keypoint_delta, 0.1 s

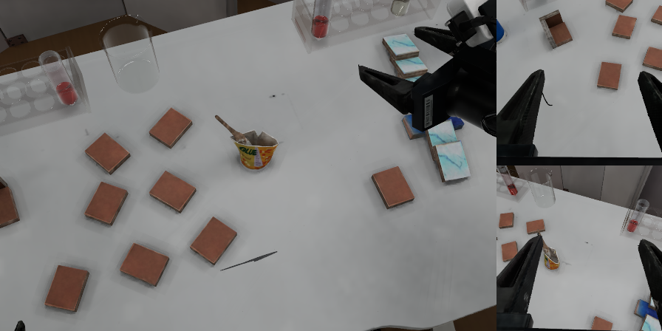R 155 444 343, -59 37 72, 78 2 63, 78. L -270 546 82, -10 48 87, 99 14 3, 79. Camera 741, 0 90 44, 100 0 0

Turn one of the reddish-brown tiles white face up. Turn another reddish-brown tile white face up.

R475511511503506495491506492 L496506512501502496512504502
